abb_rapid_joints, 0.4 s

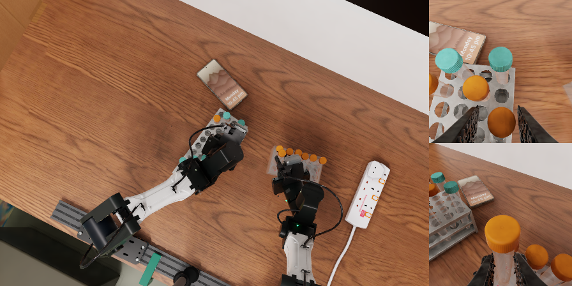R joints 10 98 42 30 -29 -13, 420 -93 136, 69 61 -39, 66 -75 -1, 15. L joints -33 99 61 -9 -19 -19, 413 59 132, 72 -5 -69, -8 -100 -2, 32. Camera 159 -11 1470, 16 8 -98, 44 -90 0
T_ROB_R: MoveAbsJ [9.9,97.9,41.6,30.0,-29.3,-13.2], vmax, fine, tool0;
T_ROB_R: g_MoveTo 14.6;
T_ROB_L: MoveAbsJ [-33.0,98.8,61.2,-9.4,-18.7,-19.1], vmax, fine, tool0;
T_ROB_L: g_MoveTo 32.3;

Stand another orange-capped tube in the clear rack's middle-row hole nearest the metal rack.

T_ROB_R: MoveAbsJ [9.8,98.0,41.6,30.2,-29.7,-14.1], vmax, fine, tool0;
T_ROB_R: g_MoveTo 12.3;
T_ROB_L: MoveAbsJ [-33.0,99.0,61.2,-9.4,-18.7,-19.1], vmax, fine, tool0;
T_ROB_L: g_MoveTo 31.4;
